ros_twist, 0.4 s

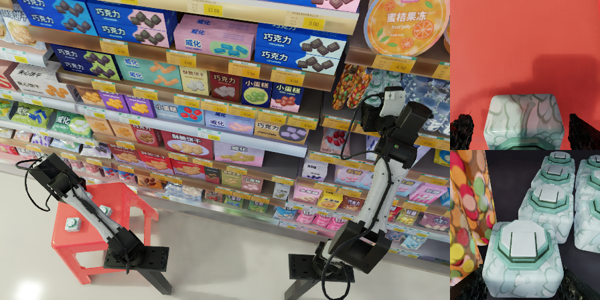R 386 -408 581, 94 9 -32, 9 -100 -1, 52. L 276 652 49, -3 -20 -98, 96 -26 2, 71. Camera -262 -10 1315, 54 3 -84, 6 -100 0

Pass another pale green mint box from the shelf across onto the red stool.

right_twist: {linear: {x: -0.014, y: -0.001, z: 0.022}, angular: {x: -0.03, y: -0.06, z: -0.03}}
right_gripper: {position: 0.010}
left_twist: {linear: {x: 0.000, y: -0.001, z: 0.035}, angular: {x: 0.00, y: 0.00, z: 0.00}}
left_gripper: {position: 0.072}
